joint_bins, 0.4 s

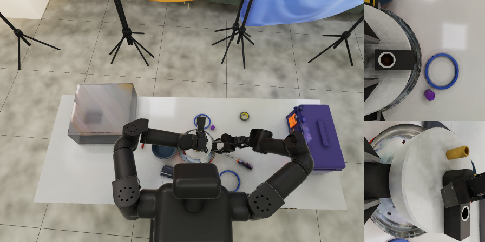R joints -88 -53 142 -94 -51 -17 21, 351 -163 104, 3 70 -71, 100 -4 0, 52. L joints -74 19 -105 -107 135 -6 78, 376 -49 173, 35 -1 -94, -3 -100 -1, 48. Camera -19 35 1404, 38 1 -92, 3 -100 0

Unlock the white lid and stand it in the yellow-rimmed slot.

128 128 128 128 128 128 128 27 128 128 126 130 129 129 125 14
